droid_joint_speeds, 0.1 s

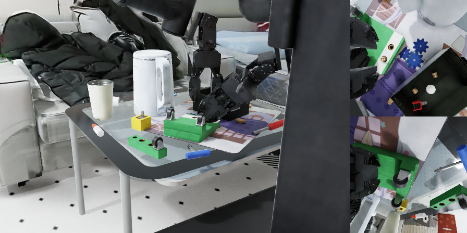R joints -2 -43 76 -117 81 35 31, 244 -16 52, 56 43 -71, 45 56 69, 0. L joints -67 13 -102 -89 139 34 69, 282 -49 87, -1 0 -100, -49 -87 0, 36. Camera -527 573 387, 80 -50 -33, -53 -85 0

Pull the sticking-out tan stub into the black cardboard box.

[0.00, -0.01, 0.00, 0.01, -0.02, 0.00, -0.02, 1.00, 0.01, 0.00, 0.00, 0.00, 0.00, -0.01, 0.00, 0.57]
